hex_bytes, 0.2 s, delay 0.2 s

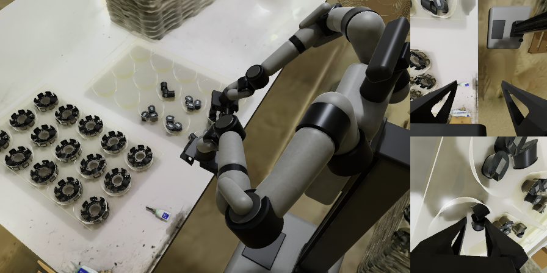R 41 1085 873, -39 92 6, -92 -39 1, 37. L 2 950 554, -2 100 1, 87 2 -49, 89. Camera 1110, 0 82 58, 100 0 0

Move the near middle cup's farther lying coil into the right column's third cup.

8048037FF80080080094B80080080080080080002B
